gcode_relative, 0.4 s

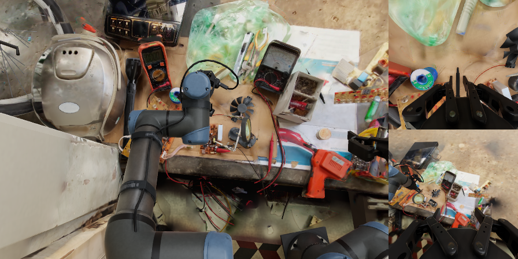R 370 -338 430, 49 -1 -87, -1 -100 1, 88. L 577 22 22, 0 0 -100, -64 -77 0, 30. Camera 352 70 1115, 14 -3 -99, -18 -98 0

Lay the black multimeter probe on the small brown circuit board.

T1 G91 G1 X0.0 Y0.0 Z0.0 A0.0 B0.0 C0.0 S86.8
T2 G91 G1 X-0.3 Y0.2 Z-3.0 A0.0 B0.0 C0.0 S30.3
